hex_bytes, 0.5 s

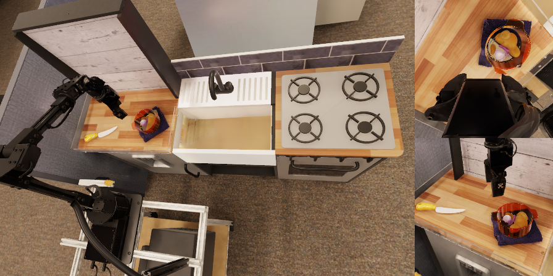R -469 594 355, 3 100 -2, 56 -4 -83, 51. Camera 700, -26 90 34, 96 28 0

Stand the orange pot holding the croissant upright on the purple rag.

done
